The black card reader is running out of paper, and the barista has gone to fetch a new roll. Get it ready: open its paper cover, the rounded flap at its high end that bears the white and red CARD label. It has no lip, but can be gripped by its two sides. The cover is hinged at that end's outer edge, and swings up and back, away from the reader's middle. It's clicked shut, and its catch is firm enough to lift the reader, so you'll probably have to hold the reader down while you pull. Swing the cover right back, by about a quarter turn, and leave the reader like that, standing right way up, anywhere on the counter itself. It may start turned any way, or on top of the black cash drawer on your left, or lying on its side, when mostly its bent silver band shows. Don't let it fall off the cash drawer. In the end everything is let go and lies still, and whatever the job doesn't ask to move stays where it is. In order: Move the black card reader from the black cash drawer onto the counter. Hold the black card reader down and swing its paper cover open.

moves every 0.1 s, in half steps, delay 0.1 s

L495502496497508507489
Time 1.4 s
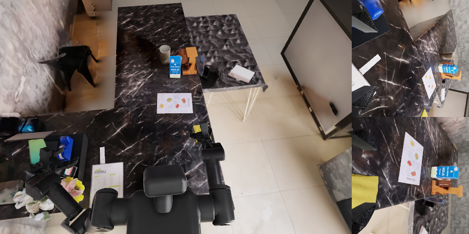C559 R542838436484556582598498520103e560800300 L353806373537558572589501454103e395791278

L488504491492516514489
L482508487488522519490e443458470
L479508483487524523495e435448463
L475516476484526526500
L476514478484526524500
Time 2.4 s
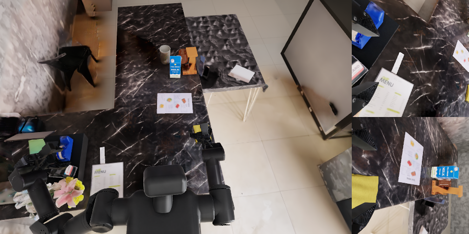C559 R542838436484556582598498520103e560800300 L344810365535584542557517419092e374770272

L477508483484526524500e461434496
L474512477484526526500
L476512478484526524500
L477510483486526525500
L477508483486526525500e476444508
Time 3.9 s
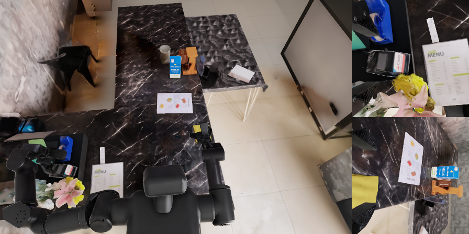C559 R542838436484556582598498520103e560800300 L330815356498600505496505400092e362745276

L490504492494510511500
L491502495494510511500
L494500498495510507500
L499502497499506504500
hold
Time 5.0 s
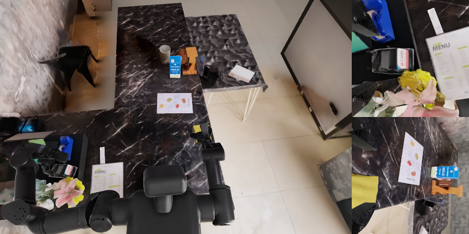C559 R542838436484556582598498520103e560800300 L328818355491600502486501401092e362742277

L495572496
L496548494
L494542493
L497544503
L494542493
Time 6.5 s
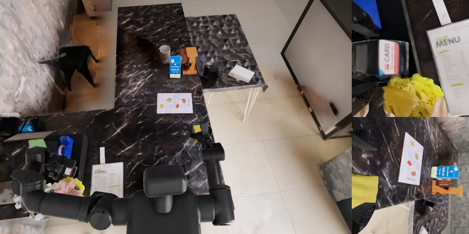C559 R542838436484556582598498520103e560800300 L327844354492600501488500401092e362727296

L497510501
L500506500
L498502499
hold
hold
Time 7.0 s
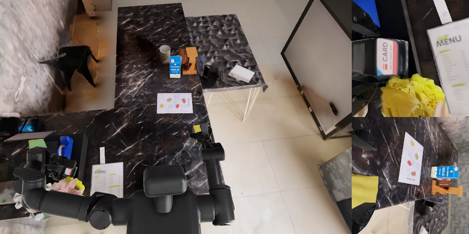C559 R542838436484556582598498520103e560800300 L327846354491600501488500401092e362727297

L499498504
L499498504
hold
hold
L500498500500500500460
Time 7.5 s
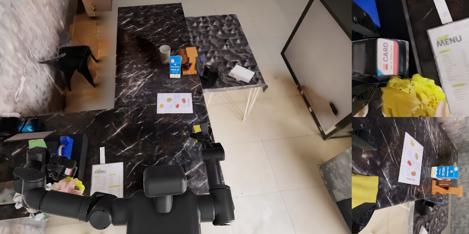C559 R542838436484556582598498520103e560800300 L327845354491600501488500401092e362727297

L500498500500500500460
L500500500500500500460
L501502498500500500460
L501502498500500500460
L503502499500500500460
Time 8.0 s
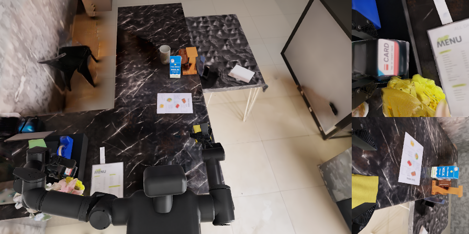C559 R542838436484556582598498520103e560800300 L327845354491600501488500401076e362727297

hold
hold
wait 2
R500500500500500500489 L502496505500492500490
R500500500500500500489 L502492511500482500490
R500500500500500500491 L503490516500480500490
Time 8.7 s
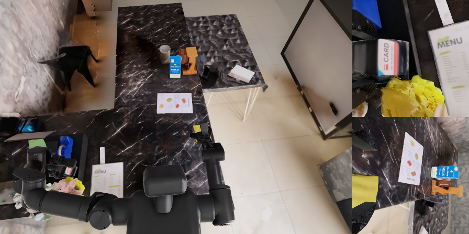C559 R542838436484556582598498520099e561800300 L327845355491600501492500400076e362727297

Re533494504 L503486520500484500490
R493502491499496497500e547490501 L503476516500492500490
R494504483497490492500 L500466511
R477506470493484495500 L499446508
R474506462493480495500 L498428510
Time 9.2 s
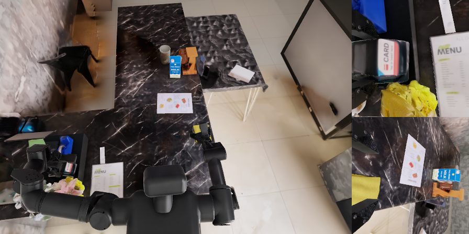C559 R541838434482557580597496525092e567799300 L327840355491600497501497400076e362728294

R484504475495488496500 L504446523508496497490
R486506480495490496500 L527448536512496496490e504592438
R480506475495488496500e536488501 L536440518e509596437
R480504473495486496500e539486500 L554442533514498492490
R483504472494486493500 L554458527507502498490
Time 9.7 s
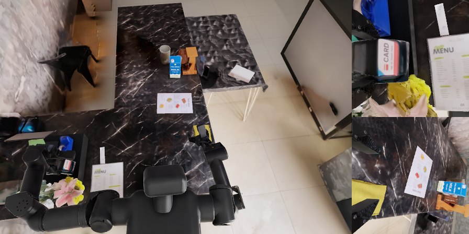C559 R536840427474562574592493538092e574797300 L333825358491600499501499400076e362742279

R481504471494486493500 L565488514
R478502473495486496500 L577498512501504498490
R486502482497490497500 L550496510
R486504480497490497500 L548498510
R482506474495488496500 L560500510499502502490
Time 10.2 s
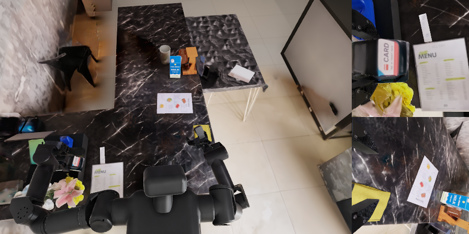C559 R532840422470566569588491547092e578795300 L346824360492600500500500400076e363746276

R481506471495486496500 L577502512500506500490
R486504482497490497500 L550498510
R486504482495492496500 L547500511
R482504474495488496500 L559502514502502501490
R478502473495486496500 L573504515500506500490
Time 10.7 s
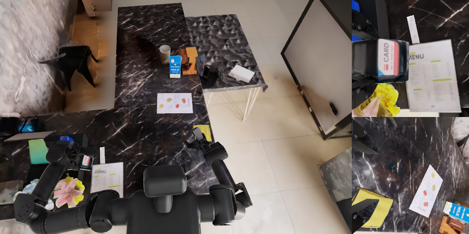C559 R528842416466570562582490556092e582793301 L362826362492600500499500400076e362745278

R486504480497490497500 L549500512e493472523
R484504479497490497500 L544500513
R484506475495488496500 L556506515501504503490
R481506471493486495500 L570508514501506503490
R486502480495490496500 L545494521504504501490
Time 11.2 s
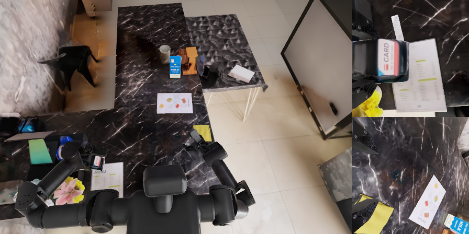C559 R525843410462574556576490565092e585791302 L377829363490599498496498400076e362744284

R486502480497490497500 L555500525505502498490
R482504474495488496500 L559512520
R482506469493486495500 L579520517501504496490
R486504480497490497500 L554510516
R488504481497492497500 L554510516
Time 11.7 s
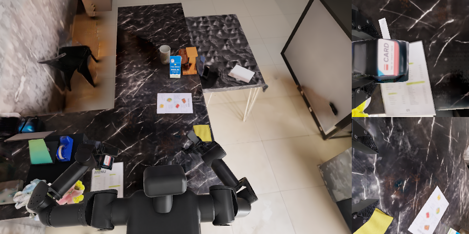C559 R522843406460577550569489571092e587789304 L389833366491600499494499400076e366756287

R485506473495488496500 L558516516502502501490
R481506471493486495500 L578524515e525540531
R488506481495490496500 L553512514e512516526
R486504480497490497500 L549508517503504499490
R487506473496488494500 L558514518
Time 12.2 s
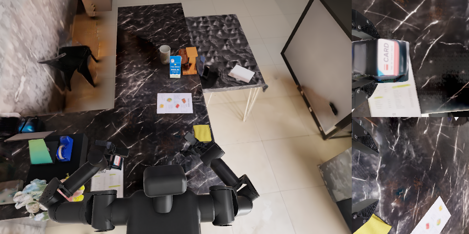C559 R518844400458580543562490578092e589787306 L403837369490600500492499400076e372766293

R482506468494486493500 L574524513501504498490
R489504479497490497500 L551516511
R488504481497490497500 L549514512e518512531
R487508473493488495500 L554518514e524514537
R482506469493486495500 L568520517502504501490
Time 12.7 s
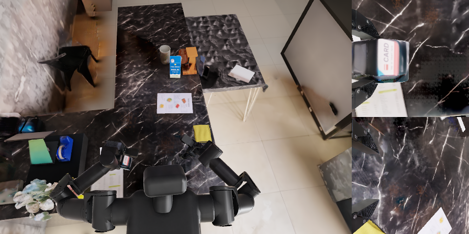C559 R514845395458583535553491585092e591785309 L418844370491600500491499400076e379773300

R489504479497492497500 L550512515
R490506477497492497500 L551514511
R487508472494488493500 L557518513501502498490e531514535
R484508468494486493500 L572524512e538516542
R490504481497490497500 L546512513
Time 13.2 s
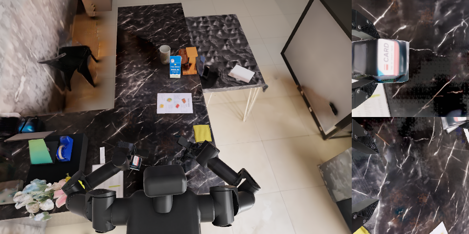C559 R511846390458586529545492589092e591783312 L431849372491600500489499401076e386778306

R491506477495490496500 L548512514502502501490
R488508474493488495500 L556518515
R484508468493486495500 L574522513500504500490e546512541
R493506478497492497500 L550512510e527500536
R493508478496490494500 L548510514
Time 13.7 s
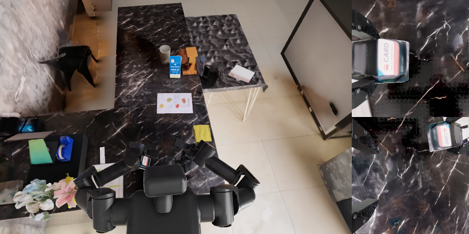C559 R508847385458588522536494593092e591781316 L445854374491600500487499401076e395782314

R489510472494488493500 L555518519502502501490
R484508468494486493500 L574524513
R491506477495492496500 L548514510
R491506479497492497500 L537516510e525496524
R490508475495490496500 L532524512500502500490e525494524
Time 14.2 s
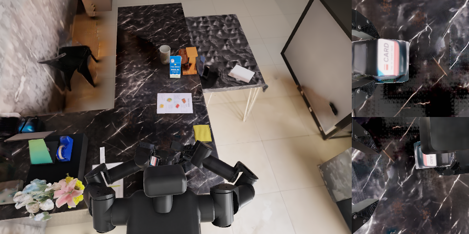C559 R505848380461591515526496596092e590779320 L458860377491600501486499401076e406784320

R489508472495488496500 L532522512
R493506480497492497500 L528516511
R497504486 L518508505
R497504486496496499500 L509510504
R497506486496496499500 L501516503
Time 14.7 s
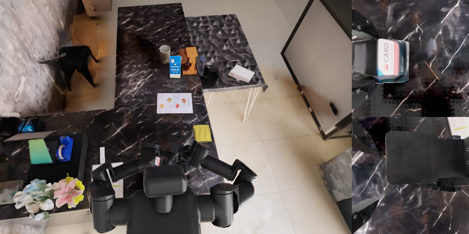C559 R502848376462592510520498598092e589779323 L463864378491600501484500401076e410785323

R498506489496496499500 L500516500e500496504
R500506489 L502512501e500494506
R500506489 L498508506
R500506489498498499500 L498508506
R501508487497496497500e503490510 L501508503
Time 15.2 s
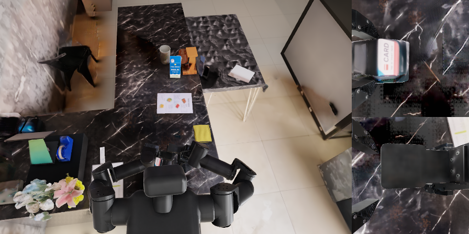C559 R501849374462592508518499598092e589778324 L463868378491600501484500401076e411785323

R500506489 L502508501
R502506494 L502506501
R503506493
R505506493
R505506493
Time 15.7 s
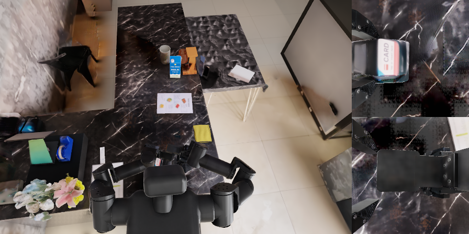C559 R501849374463593507516499599092e588777325 L463869378491600501484499401076e412785323

R505506493
R505506493
R504504495
R501502496
hold
L499504502
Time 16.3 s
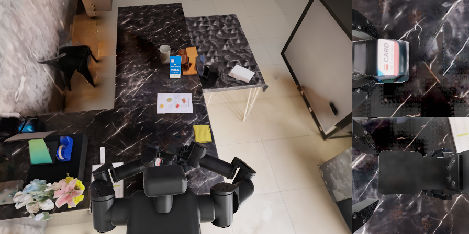C559 R501849373463593507516499599092e589777325 L463869378491600501484499401076e412785323

L499508502
L500510500
L501510498
L501512498
L501512498
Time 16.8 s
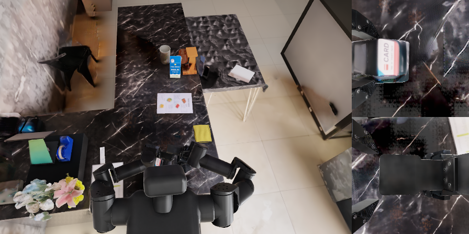C559 R501849373463593507516499599092e589777325 L463871379491600502484500401076e413786323

L498514493
L500500500
L500500500500500500490
hold
hold
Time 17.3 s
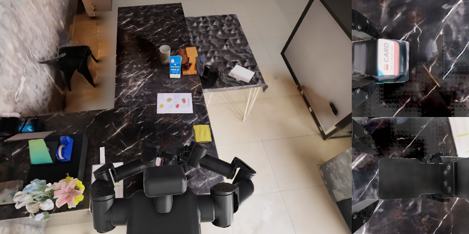C559 R501849373463593507516499599092e589777325 L464871380491600502484500401076e413786323

hold
hold
L499502497500500500525
L499502497500500500525
L498502499500500500522
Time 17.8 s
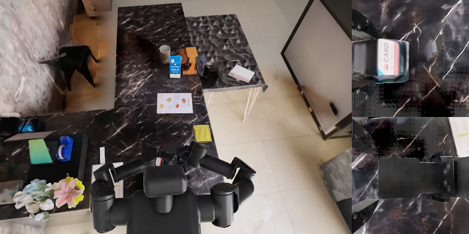C559 R501849373463593507516499599092e589777325 L464871379492600502484500401089e413786323

L498500499500500500511
hold
hold
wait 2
L497502501497500490500
L494504500496500481500
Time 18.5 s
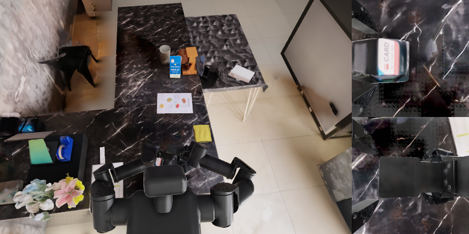C559 R501849373463593507516499599092e588777325 L465871379495600501483500401100e411786321

L483502504495498473500
L484504503495498468500
R479508505 L479504505496498466500
R457514512 L480506501494498466500
R439518515 L473506503494498470500
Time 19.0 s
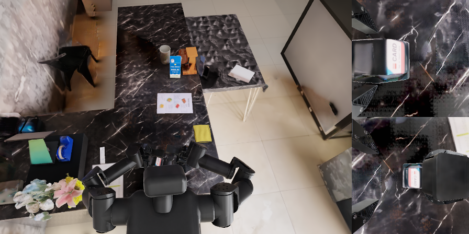C559 R499851373463593506516500599092e586778326 L463871380521598497483500402100e402785316

R435520520 L475506503494498470500
R453514512 L481506504496498481500
R452514514 L481508506496496481500
R446518518 L493504502495500473500
R453514512 L481506506496498481500
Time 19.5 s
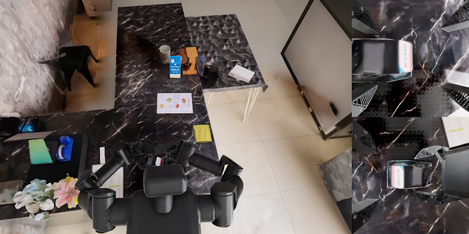C559 R485855376463593506516500599092e574782330 L461872380544589492482500402100e397784312

R463516512 L483506504497498486500
R469522514 L492502503496498481500
R469522509 L492504505496498483500
R476518508 L493502506497498486500
R485510505 L498498506499498491500
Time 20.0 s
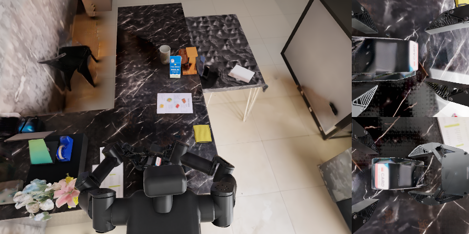C559 R476860378463593506516500599092e564784332 L458873380558580490483499401100e397784313

R492510505 L498500506500500494500
R493512506 L500500504500500494500
R494514504 L499500504498498493500
R495512502 L500498504498500493500
R496512500 L499498504500500494500
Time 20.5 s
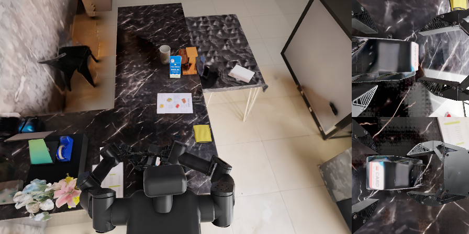C559 R474863379463593506516500599092e562784332 L457873380562577489483499401100e399784314

R495510502 L500498506
R495510502e498496506 L500500504500500496500
R497510503e500494506 L502498505498500493500
R499504504 L502498505
R500500504 L500498504
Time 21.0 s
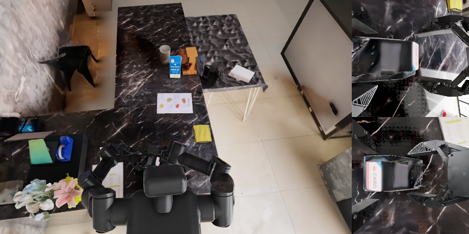C559 R473865379463593506516500599092e561784333 L456873380566574488483499401100e401784315

L503498503
L503498503
L501498503
hold
hold
hold
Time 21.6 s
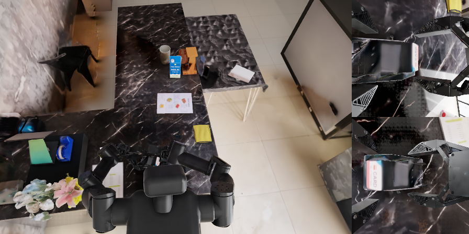C559 R473865379463593507516499599092e561784333 L457873380566574488483500401100e401784316

hold
R499502497500500500460 L500500500500500500460
R500504494500500500460 L500500500500500500460
R502504494500500500460 L500500500500500500460
R501502496500500500460 L500500500500500500460
R503502499500500500460 L500500500499500502460
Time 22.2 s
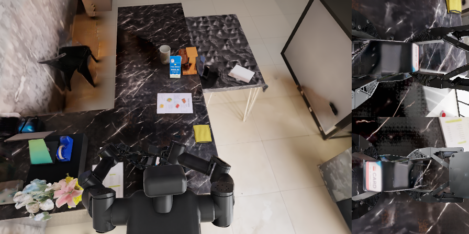C559 R473866379463593507516500599064e561784333 L457873381566574489483500401076e401784316

R501502498500500500460 L500500500499500502460
R501502498500500500460 L500500500500500500460
R501500498502500507490 L500504500
R503498499502500511490 L500508500
R505496498502502518490 L501508498
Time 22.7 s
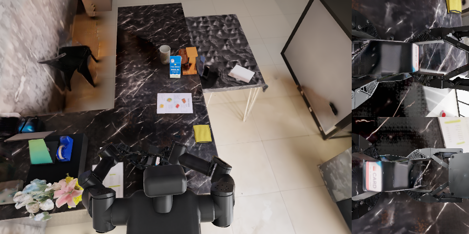C559 R473865379460591507516499599065e563785331 L457873381566574489483500401077e401784316

R505496498502502522490 L499506497
R505494498505500527490 L499506497
R505494498504500529490 L499506497
R508494497505500532490 L499506497
R508494495506502534490 L499506497
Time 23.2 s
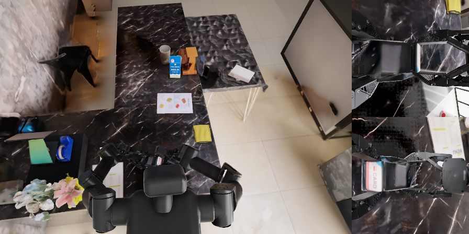C559 R474863379438578511516499599064e575787321 L457873381567574489483500401076e402784316

R508494495505502536490 L499506497
R510496495504500536490 L499506497
R510496495504500536490 L500506496
R510496495504500534490 L500506496
R510498495504500534490 L500506496
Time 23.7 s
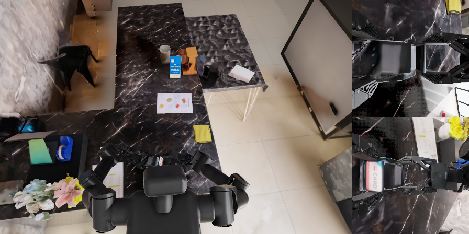C559 R476861379418556515517499599064e582789312 L457873381566574489483500401076e402784316

R510500495504500536490 L497506497
R506502496503500520490 L497506497
R506504496503500520490 L497506497
R506498496505500527490 L497506497
R508502495504500529490 L497506497
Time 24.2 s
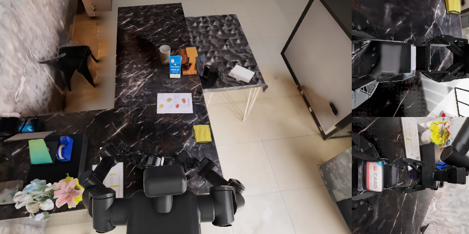C559 R478860378406530517517499598064e574793309 L457873381567574489483500401076e402784316

R506502496503500527490 L497506497
R501504498501500513490 L494506498
R498504499 L494506498
L496506499
L497506497
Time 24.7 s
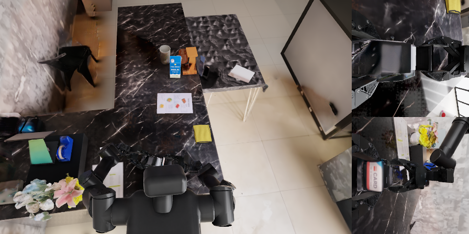C559 R479860378403518517518500598064e564796311 L457873381567574489483500401076e402784316

L497506497
L497506497
L497506497
L497506497
R498502499500498500535 L497506497499500502517
R498502499500498500535 L497506497499500502517
R498502499500500500532 L497506497499500502515
R502500501500500500516 L498502499500500500507
hold
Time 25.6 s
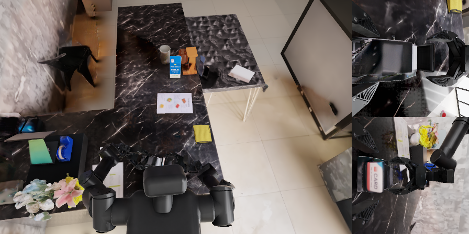C559 R479860378403519517517500599099e563796312 L457874381566574488483500401092e402784316

hold
hold
hold
R518492498 L497476501
R536486495 L493454502
R553474490 L483434504
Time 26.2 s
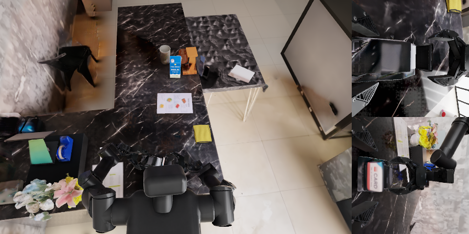C559 R482859377403518517517500599099e568795310 L457870381566574488483499401092e399783315

R556462489 L480426503
R544456491 L481432504
R529458492 L484440503
R511474493 L489466500
R503490497 L493488502
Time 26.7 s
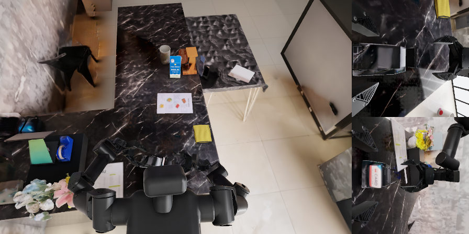C559 R492850376403519516517500599099e581792305 L454855382566574488483500401092e391780311

hold
hold
L523500496500500500460
L546500492500500500460
L570500486500502500460
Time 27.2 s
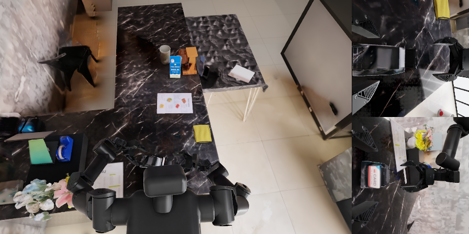C559 R491850375403519516517500599099e583792304 L456855381566574489484500401078e390780311

L575502483500502500460
L558500488501502498460
L554506488501500498460
L557514490500500500470
L563514486500502500485
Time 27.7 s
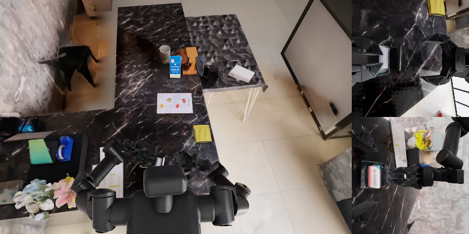C559 R491850375403519516517500599099e583792304 L470856379566575489484500401009e394783310

L556514489
L547510490e529520498
L540508490e527518497
L540504491
L536506495
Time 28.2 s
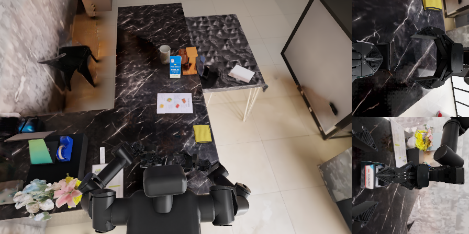C559 R491850375403519517517500599099e583792304 L483860376565575489483500401000e400787310

L507490498
L480476503
L460470510
L457470512
L473480509
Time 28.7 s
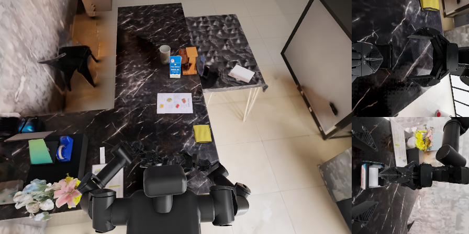C559 R491850375403519517517500599099e583792304 L479855376566574488483499402000e399786310

L487492506
hold
hold
L489482502500500500540
L479464505500500500540
L466446511500500500540
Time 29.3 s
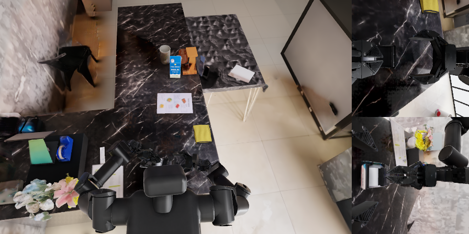C559 R491850375403519517517500599099e583792304 L476851377566575488483499401026e395784310

L462436511500500500540
L463442514502498501540
L468452511502498501540
L481474506502500501540
L492490503502500501528
